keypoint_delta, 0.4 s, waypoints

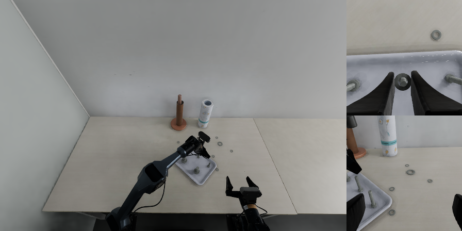R 336 777 241, 1 24 97, 100 3 -1, 100. L 178 854 447, 32 90 30, 70 -1 -72, 19. Camera 952, 0 75 66, 100 0 0

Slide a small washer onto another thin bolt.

R500500500 L502506498495499507501498500
